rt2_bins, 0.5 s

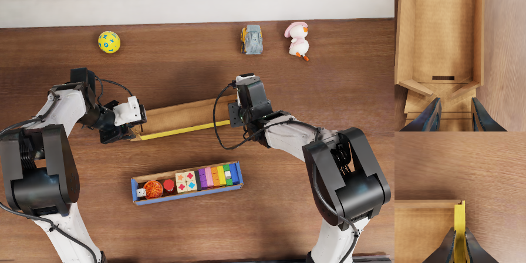R 450 -110 26, 62 9 -78, 16 -99 1, 8. L 381 200 29, 4 -49 -87, -98 -19 7, 30. Camera 33 30 896, 37 -1 -93, -3 -100 0

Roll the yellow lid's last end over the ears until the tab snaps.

0 128 128 128 128 128 128 254 125 152 139 138 180 234 176
